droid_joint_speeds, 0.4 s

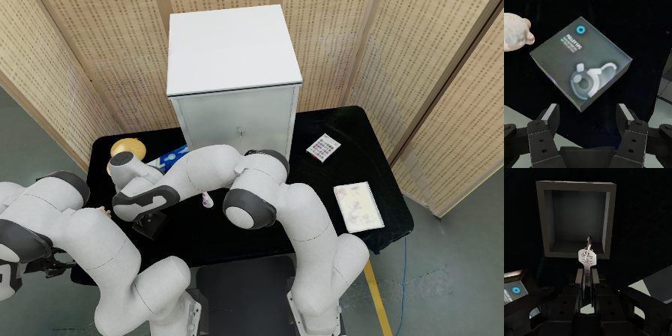R joints 37 35 26 -97 -1 131 46, 306 359 140, -20 14 -97, -53 -85 -1, 6. L joints 31 28 43 -125 -45 110 120, 216 641 79, 27 -49 -83, -88 -48 0, 56. Camera -158 -39 1191, 52 -4 -85, -11 -99 -2

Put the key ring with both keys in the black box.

[0.02, 0.07, -0.01, 0.07, -0.01, -0.01, -0.01, 1.00, 0.00, 0.00, 0.00, 0.00, 0.00, 0.00, 0.00, 0.34]
